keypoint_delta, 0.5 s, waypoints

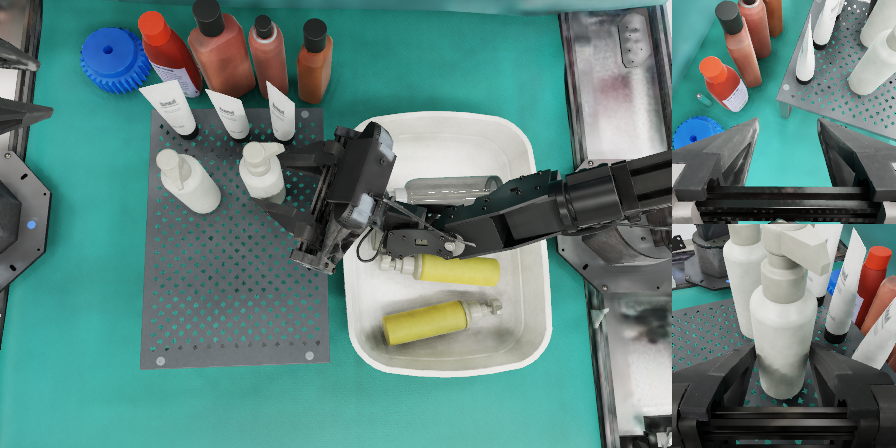R -49 502 140, -90 31 31, 33 -1 95, 41. L -270 414 206, 68 68 27, 36 0 -93, 46. Camera 691, 5 98 18, 100 -5 0

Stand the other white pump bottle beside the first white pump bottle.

R499492498512493539486494462 L500500500501500496498500505
